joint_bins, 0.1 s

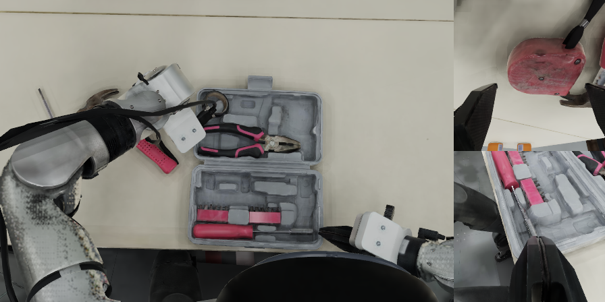R joints -40 -84 95 -18 40 -24 9, 157 -89 50, 24 81 -54, 96 -29 -1, 0. L joints -72 43 -88 23 30 7 -61, 348 188 30, 30 28 -91, -70 72 -1, 72. Camera 76 46 728, 27 2 -96, 7 -100 0

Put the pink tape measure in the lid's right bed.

131 130 128 135 127 119 129 0 126 130 130 128 125 126 125 231
